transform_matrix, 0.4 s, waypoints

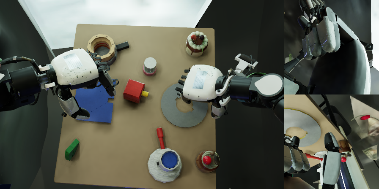R 423 -166 37, -56 15 -82, -47 -87 16, 63, tips 41 117 68, 45 29 75, 22 75 5, 35 74 -9, 46 75 -28. L 388 105 143, -60 -65 -47, 68 -72 13, 63, tips 36 -118 75, 39 -30 78, 22 -73 14, 36 -74 -2, 50 -73 -16. Camera 174 10 870, 31 -1 -95, 5 -100 3
right matrix: 0.683 -0.471 -0.558 0.423 -0.473 -0.868 0.153 -0.166 -0.557 0.159 -0.815 0.037; gripper: 0.063; thumb: 0.041 0.117 0.068; index: 0.045 0.029 0.075; middle: 0.022 0.075 0.005; ring: 0.035 0.074 -0.009; little: 0.046 0.075 -0.028
left matrix: 0.421 0.678 -0.602 0.388 0.242 -0.724 -0.647 0.105 -0.874 0.127 -0.469 0.143; gripper: 0.063; thumb: 0.036 -0.118 0.075; index: 0.039 -0.030 0.078; middle: 0.022 -0.073 0.014; ring: 0.036 -0.074 -0.002; little: 0.050 -0.073 -0.016

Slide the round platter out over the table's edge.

right matrix: 0.681 -0.470 -0.561 0.420 -0.474 -0.868 0.151 -0.164 -0.558 0.163 -0.814 0.029; gripper: 0.060
left matrix: 0.207 0.801 -0.562 0.405 0.324 -0.598 -0.733 0.123 -0.923 -0.030 -0.383 0.143; gripper: 0.068; thumb: 0.036 -0.117 0.075; index: 0.039 -0.032 0.078
